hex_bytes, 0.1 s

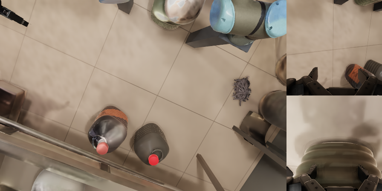R 329 1421 473, -32 78 -54, 90 6 -44, 87. L -523 894 150, 29 89 -34, 83 -42 -38, 87. Camera 1531, 4 97 -22, 100 -5 0

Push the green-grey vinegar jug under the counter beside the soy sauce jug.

7F07FD80F7F47F9801000800800800800800800019
